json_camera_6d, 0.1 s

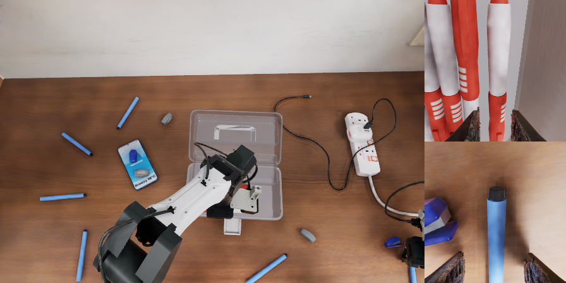R 526 306 801, 0 46 89, 98 17 -8, 44. L 18 179 844, -2 45 89, -5 89 -45, 23. Camera 878, -2 -45 -89
{"right": {"position": [0.526, 0.306, 0.801], "rotation": [0.184, -0.874, 0.450, 0.983, 0.166, -0.081], "gripper": 0.044}, "left": {"position": [0.018, 0.179, 0.844], "rotation": [0.999, 0.052, -0.004, -0.048, 0.894, -0.446], "gripper": 0.023}}

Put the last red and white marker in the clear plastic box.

{"right": {"position": [0.526, 0.306, 0.801], "rotation": [0.184, -0.873, 0.451, 0.983, 0.166, -0.081], "gripper": 0.044}, "left": {"position": [0.019, 0.169, 0.818], "rotation": [0.999, 0.043, -0.027, -0.050, 0.864, -0.501], "gripper": 0.000}}
